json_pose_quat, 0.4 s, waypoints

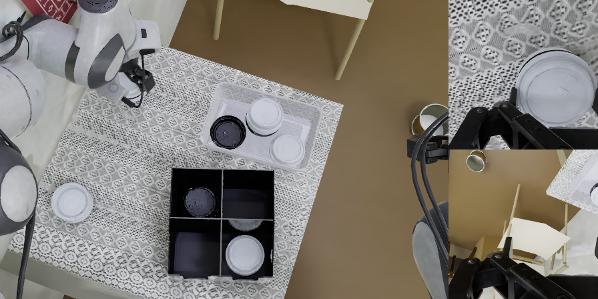R 351 -356 392, 48 0 -88, -3 100 -2, 88. L 647 192 45, 2 0 -100, 65 76 1, 79. Camera 76 5 1221, 31 -2 -95, -5 -100 0
{"right": {"position": [0.351, -0.356, 0.392], "rotation": [0.247, -0.017, 0.969, -0.007], "gripper": 0.088}, "left": {"position": [0.647, 0.192, 0.045], "rotation": [0.011, 0.345, 0.938, 0.003], "gripper": 0.079}}

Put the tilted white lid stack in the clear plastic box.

{"left": {"position": [0.564, 0.052, 0.117], "rotation": [0.000, 0.473, 0.881, -0.001], "gripper": 0.061}}
